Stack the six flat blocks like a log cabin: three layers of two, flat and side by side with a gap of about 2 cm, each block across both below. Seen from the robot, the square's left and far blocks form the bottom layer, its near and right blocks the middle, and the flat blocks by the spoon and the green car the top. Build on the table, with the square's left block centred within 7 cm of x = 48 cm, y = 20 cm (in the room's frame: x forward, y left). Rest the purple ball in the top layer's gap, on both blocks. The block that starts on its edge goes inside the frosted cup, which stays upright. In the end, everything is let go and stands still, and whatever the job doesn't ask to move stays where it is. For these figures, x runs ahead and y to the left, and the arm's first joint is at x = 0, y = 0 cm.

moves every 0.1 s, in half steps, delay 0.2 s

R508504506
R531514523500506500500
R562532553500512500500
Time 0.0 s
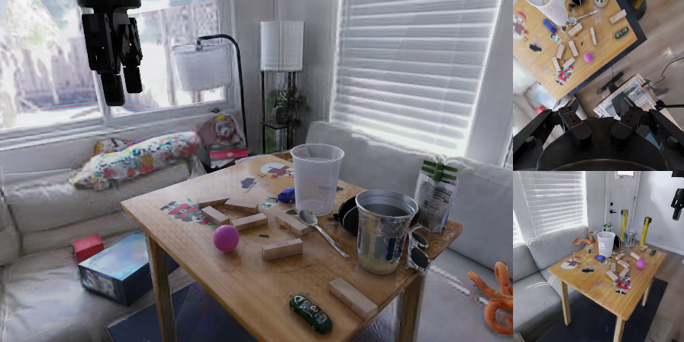C523 R453521367501600500507500400085

R597558587500520500500
R629590625500528500500
R647628659501534502500
R617610633501528502500
R615640651499530503500
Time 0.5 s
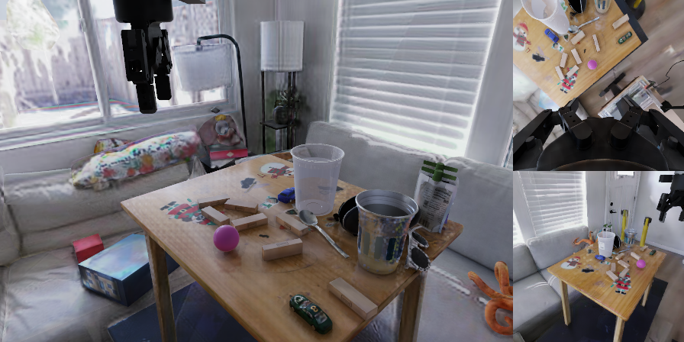C523 R464527376501600500500500400085

R607668664499532503500
R579642634498526501500
R573670646498528501500
R559686649498528501500
R548698648500528500500
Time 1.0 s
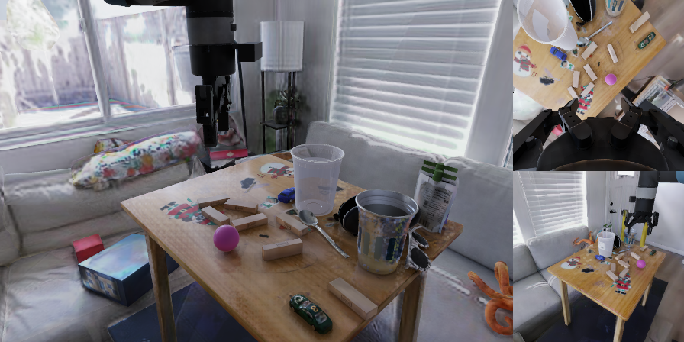C523 R482547398500600500484500401085

R534692636500526500500
R519656605500520500500
R509610571500514500500
R503568541498508501500
R501538521
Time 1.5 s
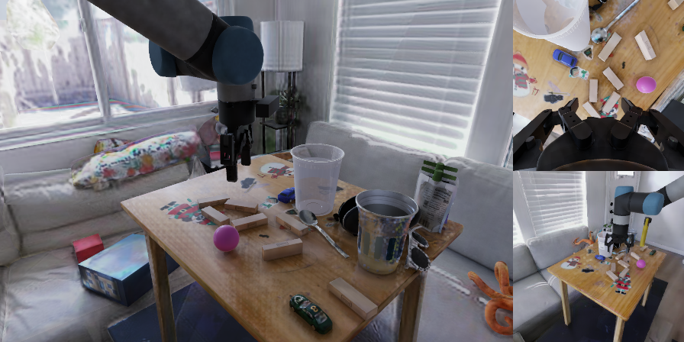C523 R489573419500600500471500404085

R499520509
R499510503
R498506501
R498504501
hold
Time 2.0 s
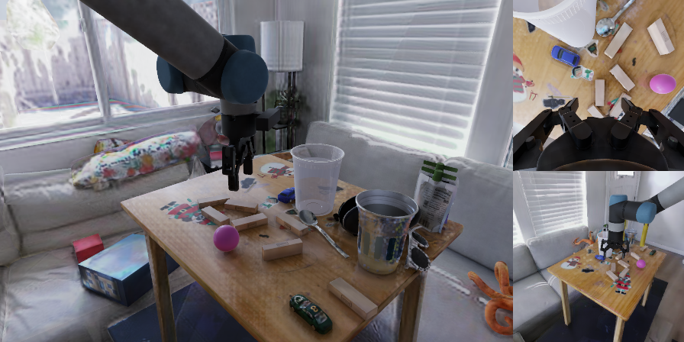C523 R489579422500600500468500405085

hold
hold
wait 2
R499510498500500500460
R499522498502500499460
R499534498502500499460
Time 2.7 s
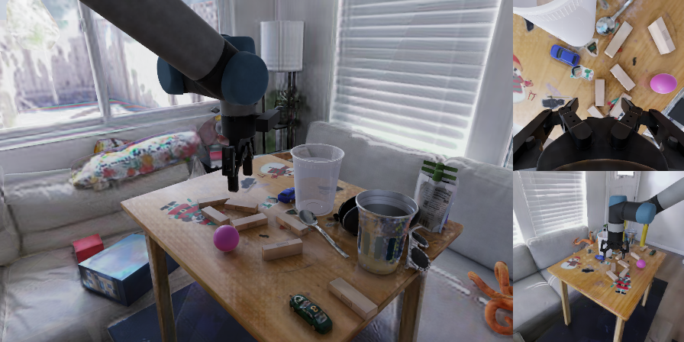C523 R489580423500600499468499405085

R497542499
R497546497501500502470
R497546497501500502486
R497540497
R497538497
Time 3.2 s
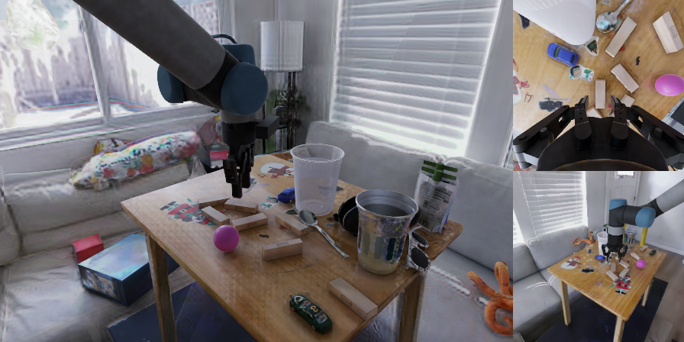C523 R489584423501600500469500405045

R497534497
R497532497
R497528497
R497526497
R497522497
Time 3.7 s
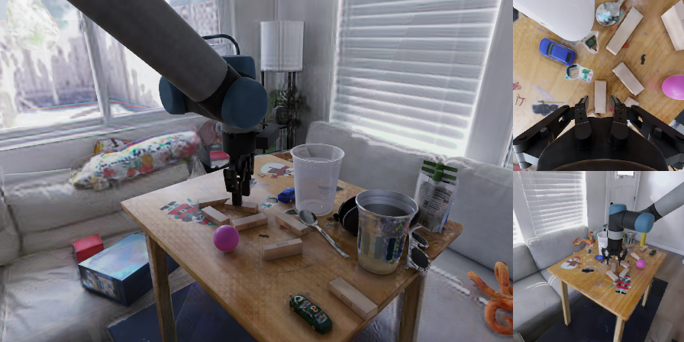C523 R489589423500600500469500405045

R497520497
R497514497
R499510496
R499508496
R499506496
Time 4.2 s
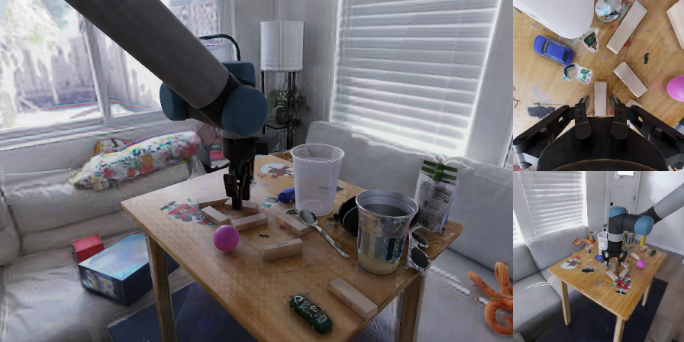C523 R489592423500600500469500405045

R497506497
R497504499
R497502499500502500460
R500500500500500500460
R500488500500500500460
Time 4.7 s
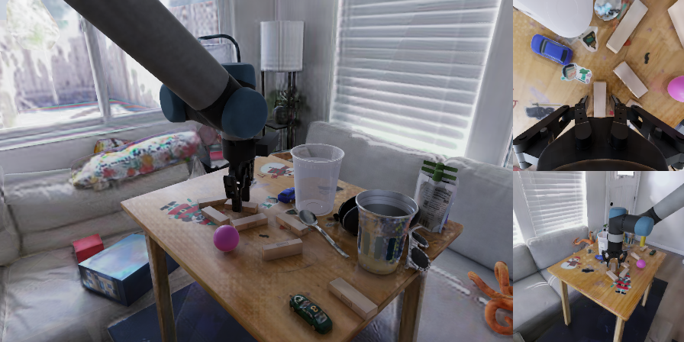C523 R489592422500600500469500405045

R500476500
R500466500500500500465
R503454501500500500478
R503458503499454498478
R505464502501406497478
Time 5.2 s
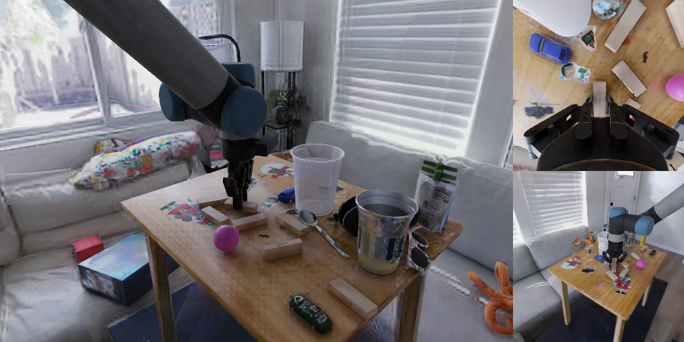C523 R488592422499600500468499405023

R506474504501410497490
R506480504501426497490
R506484504501454497490
R506484504501476497490
R506486504501488497490
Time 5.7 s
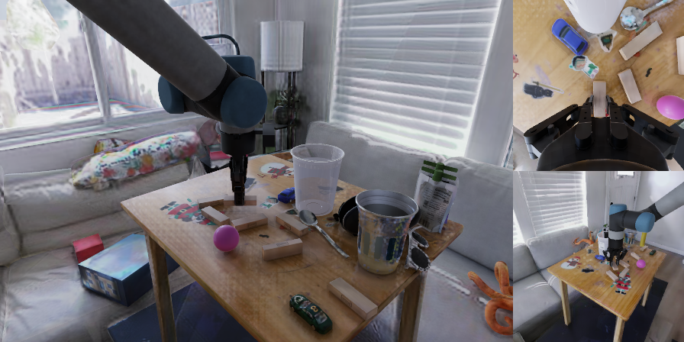C523 R488589422499600499501499400023

R506486504
R504486505
R503490503
R501494502
hold
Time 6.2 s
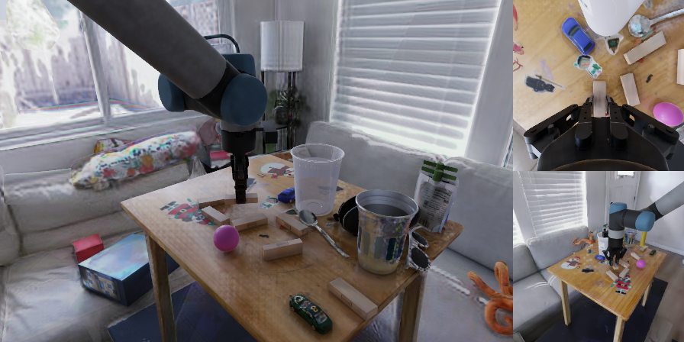C523 R488587422500600500510500400023

hold
hold
hold
hold
hold
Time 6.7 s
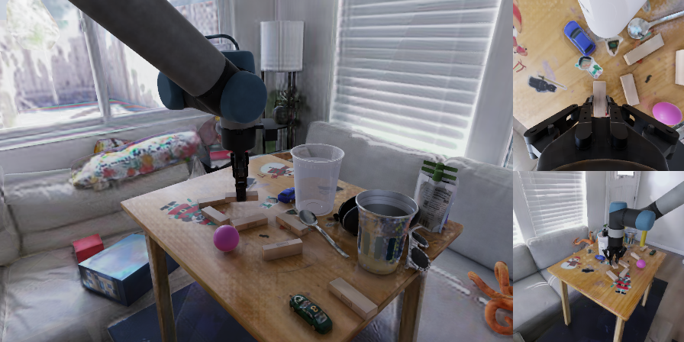C523 R489586422500600500509500400023

R457500527500482500490
R356496581500440500490
R255492619498400501490
R274492606498408501490
R276490593500410500490
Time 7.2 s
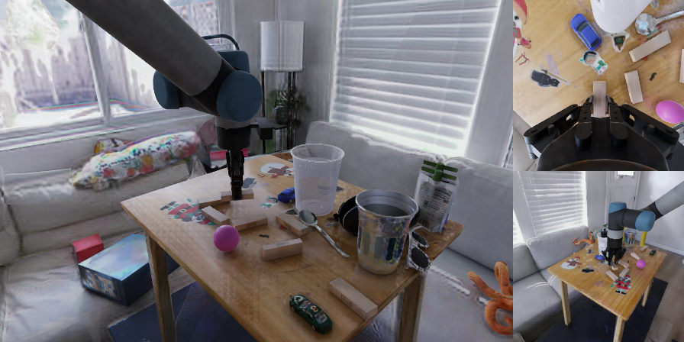C523 R483586426500600500517500401023

R344494557500440500490
R400496534500462500490
R443498517500478500490
R471500508501490502490
R486500503
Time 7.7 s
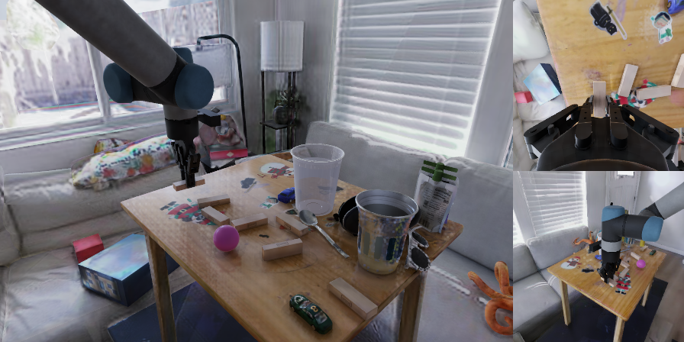C523 R454585439501600500554500416023

R494500500
hold
hold
hold
hold
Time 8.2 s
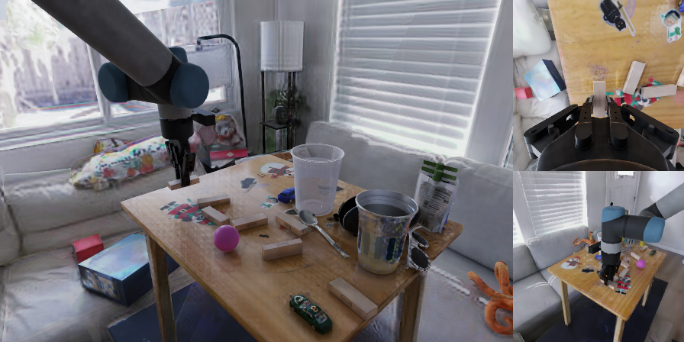C523 R452585440500600500557500418023

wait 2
R501510497
R499522496
R499532498
R499540498
R499536498
R499534498
R500530500
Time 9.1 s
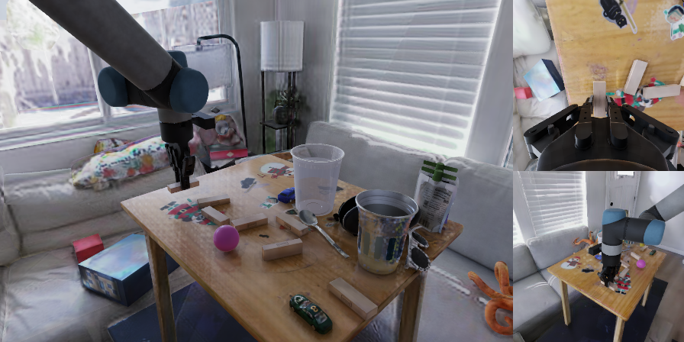C523 R451587439500600501557501418023

R500524500
R500522500
R500518500
R499514498
R499512498498500501514
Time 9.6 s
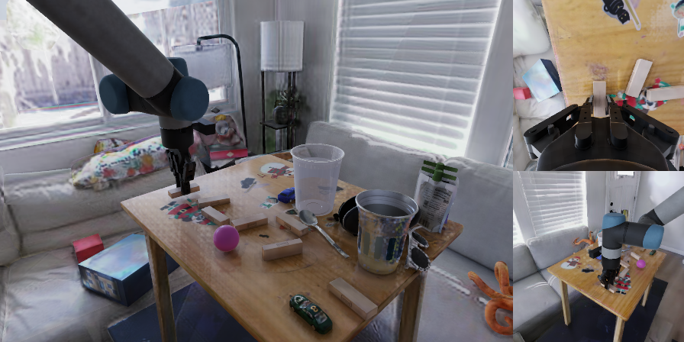C523 R451591439500600501557501418023

R499510498498500501509
R500498500498500501509
R500484500498500501509
R500472500498500501509
R501460502
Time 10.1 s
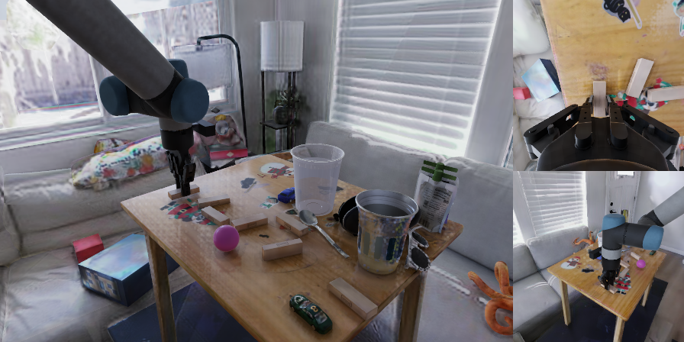C523 R451591439500600500557500418028

R503452503499500498513
R503448503501500497513
R503458503501500497513
R501468504501500497513
R502478506501500497505
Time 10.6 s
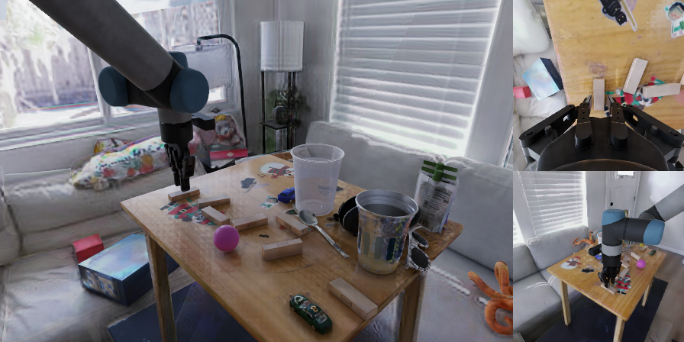C523 R451587439499600499557500418036

R502486506
R502490506
R502492506
R501492504
R501494504
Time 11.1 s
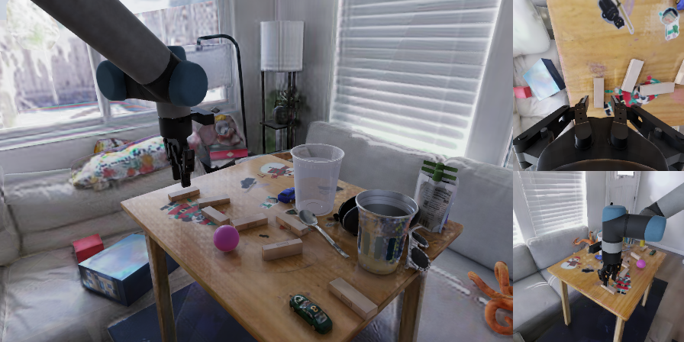C523 R451584439500600499557500418045

R501496502
hold
hold
hold
hold
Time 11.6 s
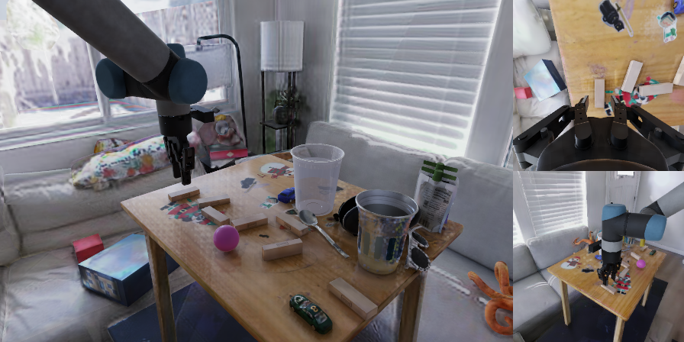C523 R451583439501600500557500418045

R547506482501516502500
R629514445501544502500
R668518424501560502500
R649518430500552500500
R607516447500538500500
R561512469498522501500
R532510483498512501500
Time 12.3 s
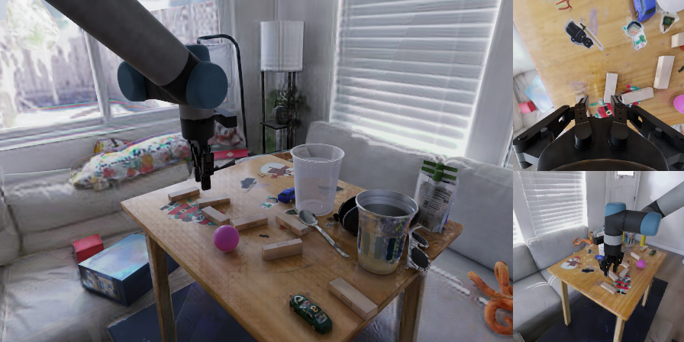C523 R467584433500600500540500408045

R516508492
R507508496
R503508497
R499506498
R497504499
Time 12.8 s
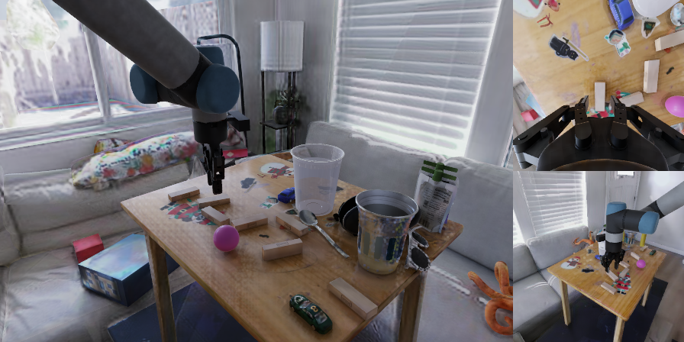C523 R473585430500600500533500406045

hold
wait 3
R498510501
R498518501
R500522500
R499528498
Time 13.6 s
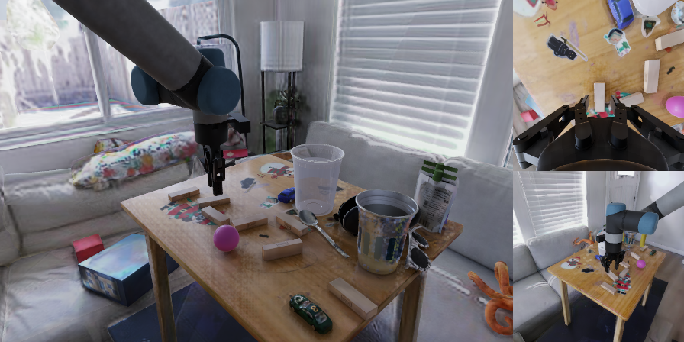C523 R473586430500600499533499406045

R499530498
R497528499
R497526499
R497524499
R499520498
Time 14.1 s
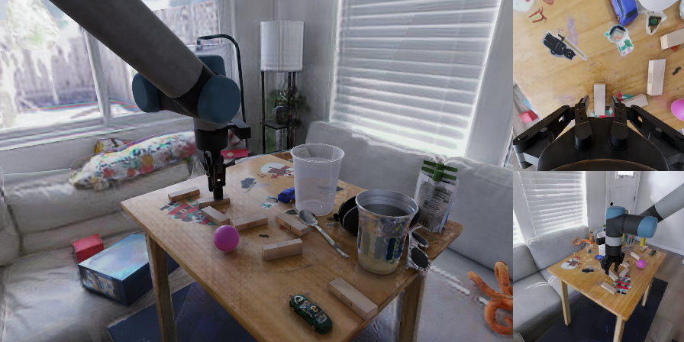C523 R473589430500600499533499406045

R499518498
R499512498
R499510498
R499506498
R497504499
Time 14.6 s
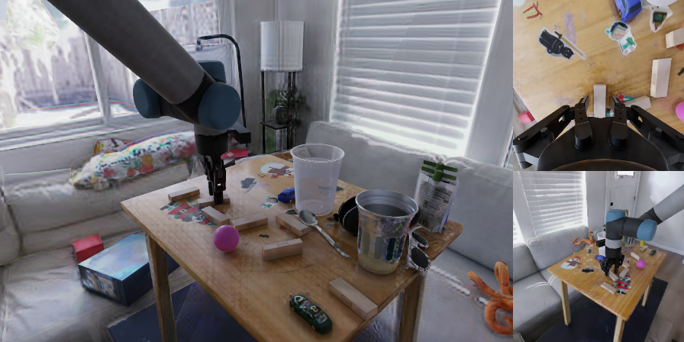C523 R473592430500600499533499406045

R497502499500500500460
R499502498500500500460
R499490498500500500460
R499480498
R500468500500500500466
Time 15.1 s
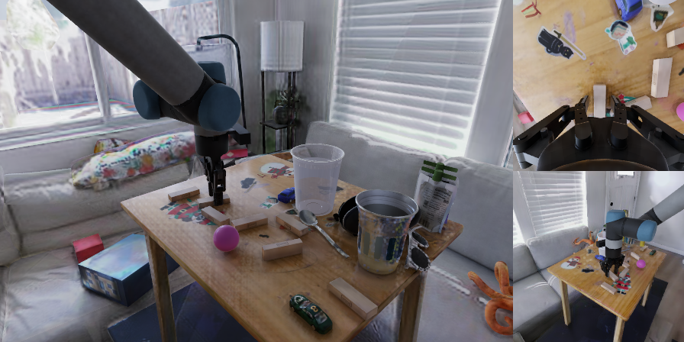C523 R473592430500600499533499406040

R500456500500500500478
R503460501502500499477
R503466503502500499477
R503476503
R504482505
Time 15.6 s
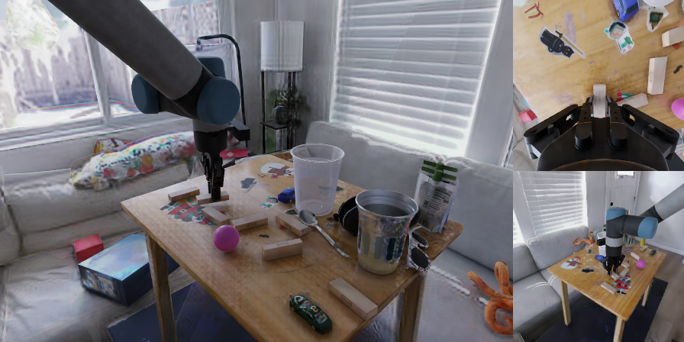C523 R472589429500600499533499406023

R506486504
R506486504
R506488504
R503490503
R503494501
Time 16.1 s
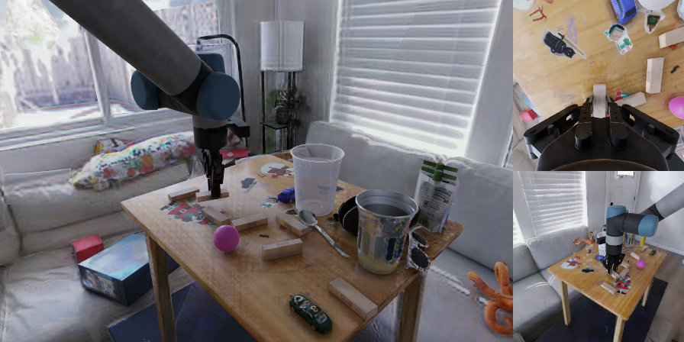C523 R472588429500600499533499406023

hold
hold
hold
hold
hold
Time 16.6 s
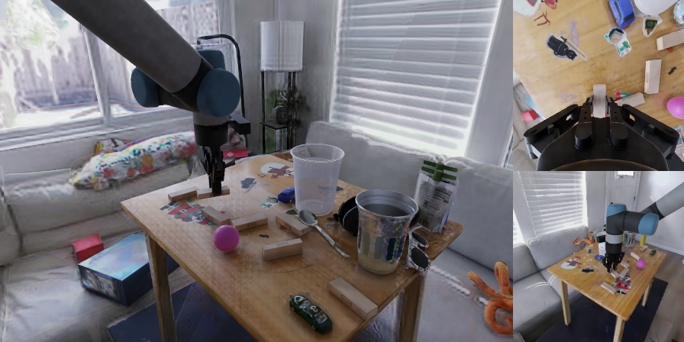C523 R473586430500600500533500406023

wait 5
R470500504500484500490
R418492509500454500490
R392488511500440500490
R404488509500446500490
R430490507500462500490
R459494503500478500490
R477496501500488500490
R487496500
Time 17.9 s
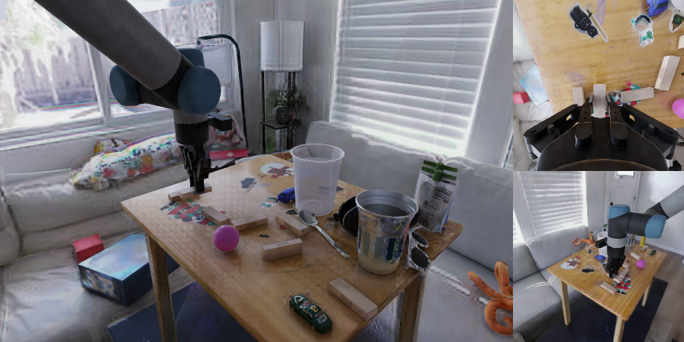C523 R461585431500600500554500416023

R494496500
R496496501
hold
hold
hold
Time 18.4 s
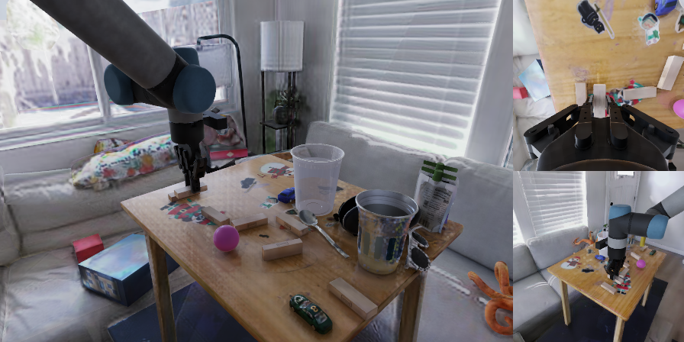C523 R459585431500600500557500418023

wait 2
R501512497
R499522498
R499532498
R499540498
R499536498
R499534498
R499530498
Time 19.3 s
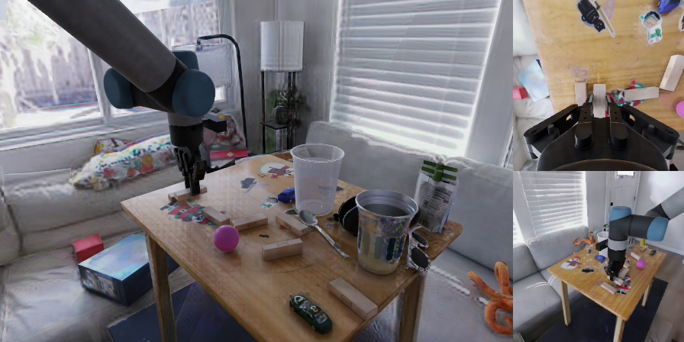C523 R459587431500600500557500418023

R499526496
R499524496
R499518496
R499516498
R499512498498500501514
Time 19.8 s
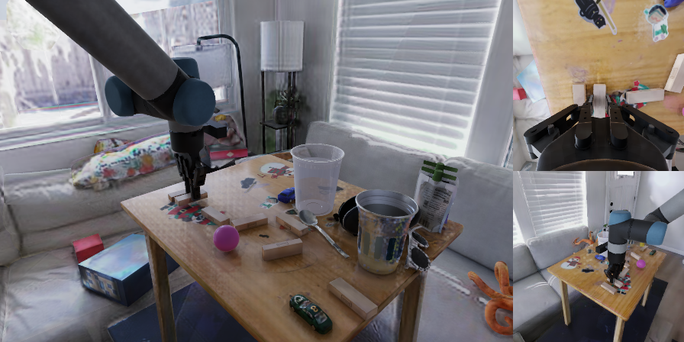C523 R459590431500600500557500418023

R499510498498500501509
R499498498498500501509
R499486498500500500509
R499474498500500500509
R502462499
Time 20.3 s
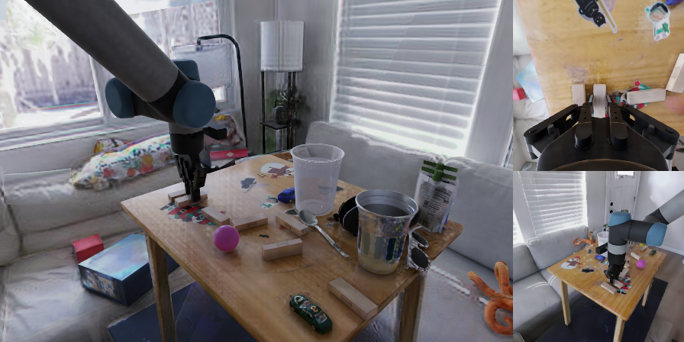C523 R459591431500600500557500418028

R503452501500500500513
R503448501500500500513
R503458503500500500513
R503470503502500499513
R503480503502500499505
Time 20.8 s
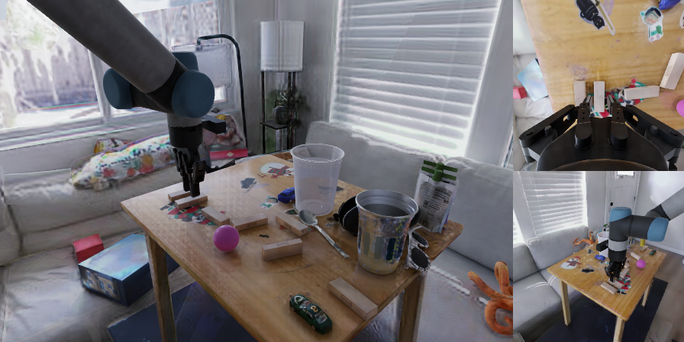C523 R459586430500600499557500418036

R503488503
R503490503
R505492502
R505494502
R503496501
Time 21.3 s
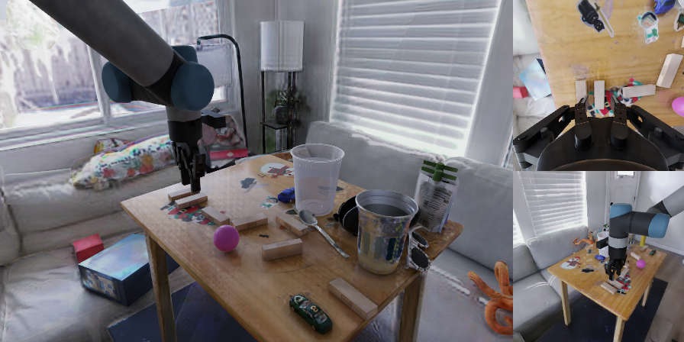C523 R459584430500600500557500418045

hold
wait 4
R523502488500504500500
R577506455500510500500
R645510406500520500500
R700514360500528500500
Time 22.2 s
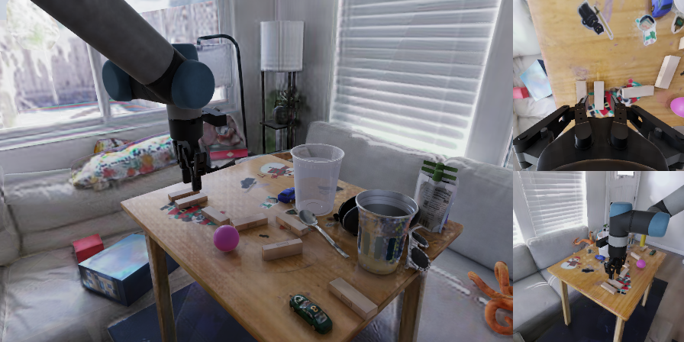C523 R460583430500600500557500418045

R669514375498524501500
R667516358498526501500
R633516376498522501500
R593514407499516503500
R557514436499510503500
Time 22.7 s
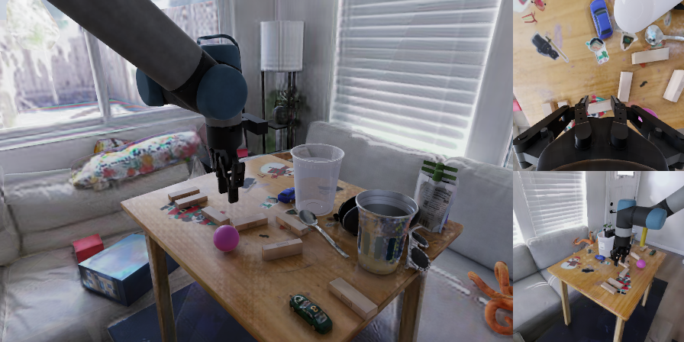C523 R484583414501600501547500412045

R528512463
R510512480
R502512489
R498512494
R496510495
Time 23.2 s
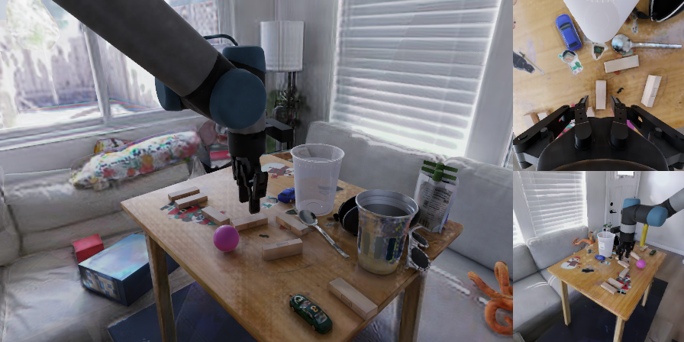C523 R494584405501600501542500409045

R495508498
R496506499
hold
hold
hold
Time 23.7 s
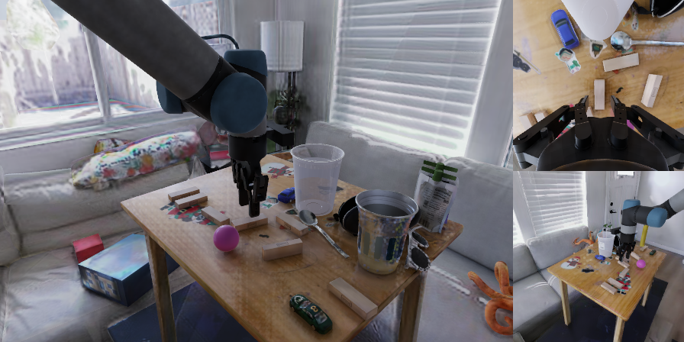C523 R494585404500600500542500409045

hold
R501496502
R501496502
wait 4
R502508499
R502520499
R502520499
R502530499
R499534498
R499532498
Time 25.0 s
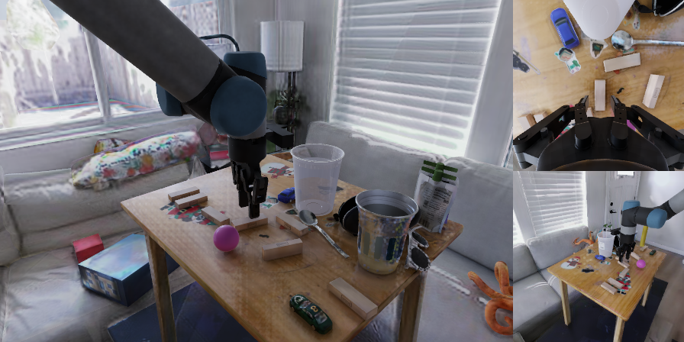C523 R494586405500600500542500409045

R499530496
R499528496
R499524496
R499522496
R499516496
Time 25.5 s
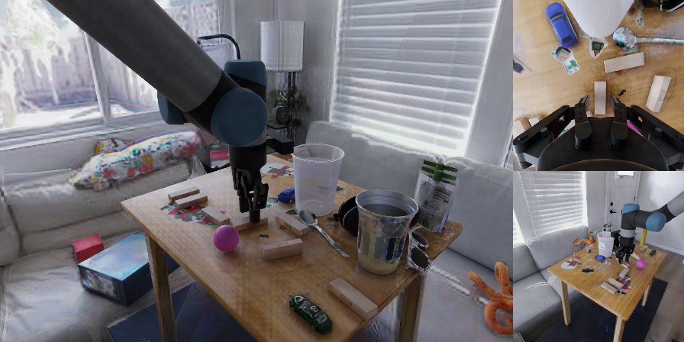C523 R494590405500600500542500409045

R499514496
R499510496
R499510496
R499508496498500501460
R499504498498500501460
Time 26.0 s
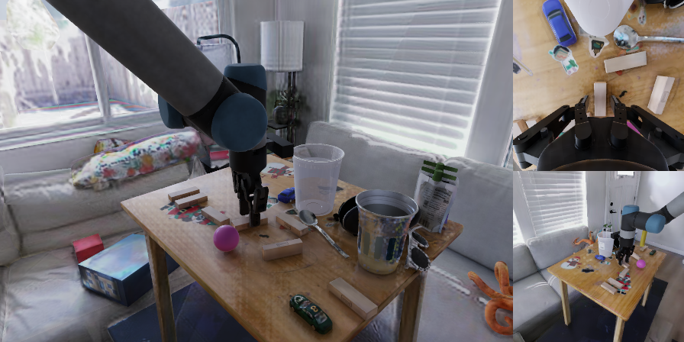C523 R494591405500600500542500409045

R499490498500500500460
R500478500
R500466500500500500466
R501454502500500500478
R503446501499516498477
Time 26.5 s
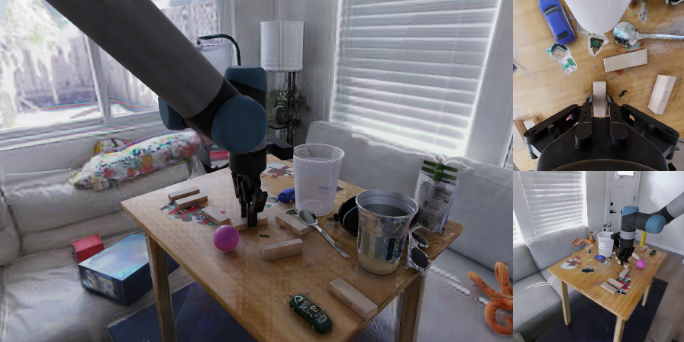C523 R493592404499600500542500409023

R503442503501534497477
R503450503501580497490
R504462505501620497490
R504472505501654497490
R504478505501676497490
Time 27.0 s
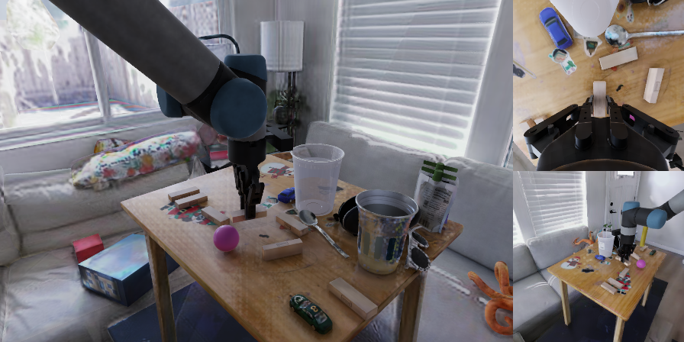C523 R493587404499600499528499404023

R506482504501688497490
R506484504501694497490
R506486504501654497490
R506486504501614497490
R506486504501574497490
